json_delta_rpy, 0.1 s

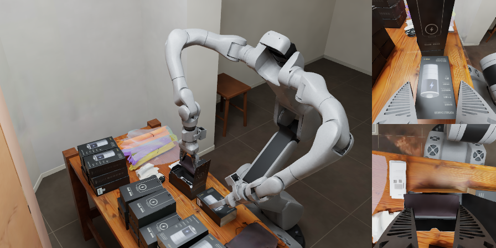R 370 -137 128, 0 0 -100, -12 99 0, 106. L 363 110 96, 2 -66 -75, -100 -4 0, 114. Base. Head 0 49. Camera 1180 1017 1353, -47 -68 -56, -83 56 0

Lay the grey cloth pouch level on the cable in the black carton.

{"right": {"position": {"x": 2.7, "y": 0.4, "z": -4.9}, "rotation": {"roll": 0.0, "pitch": 0.1, "yaw": -0.3}, "grip": 0.86}}
